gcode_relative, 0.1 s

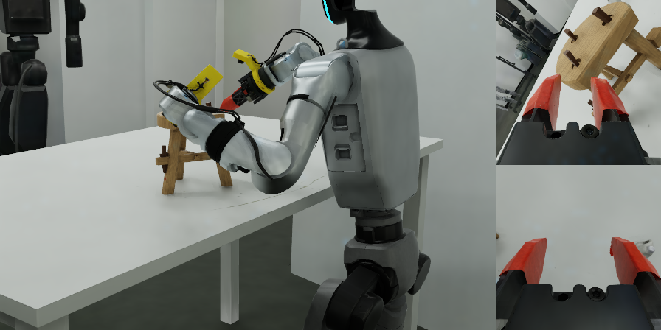R 367 -83 147, 82 15 -56, 29 -94 17, 58. L 267 183 175, 64 -75 -18, -63 -37 -69, 26. Camera -548 1095 352, 57 -79 -23, -81 -59 1

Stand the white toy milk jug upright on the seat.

T1 G91 G1 X3.3 Y-16.1 Z-8.0 A1.2 B-0.5 C-5.2 S59.1
T2 G91 G1 X0.0 Y0.0 Z0.0 A0.0 B0.0 C0.0 S24.9
